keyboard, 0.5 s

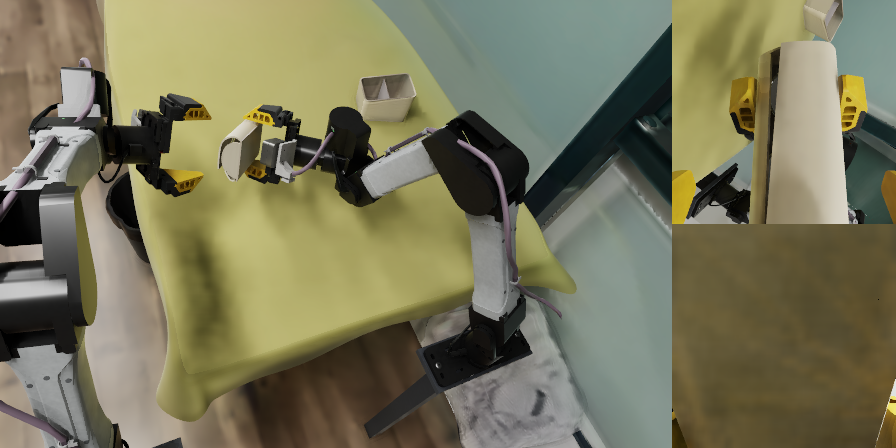R -39 644 599, -99 5 15, 4 -85 53, 74. L -113 609 538, 82 36 45, 9 -85 52, 94. Camera 780, 16 82 55, 98 -19 0

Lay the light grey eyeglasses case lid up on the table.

R> a1 r1 w2 i1 x5 L> d2 f2 w2 l1
